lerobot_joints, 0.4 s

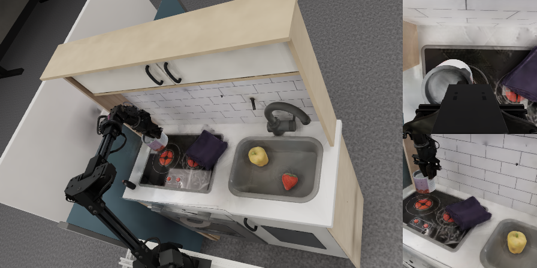R joints 25 22 -3 -3 65 26, 358 141 99, 12 -2 -99, -2 -100 1, 8. Camera -29 -501 767, 42 53 -74, 22 -85 -48
{"j1.pos": 24.7, "j2.pos": 22.1, "j3.pos": -3.4, "j4.pos": -3.2, "j5.pos": 65.4, "j6.pos": 26.1, "grip.pos": 17}

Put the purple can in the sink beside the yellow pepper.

{"j1.pos": 11.2, "j2.pos": 7.3, "j3.pos": 15.5, "j4.pos": -1.1, "j5.pos": 58.7, "j6.pos": 12.2, "grip.pos": 0}
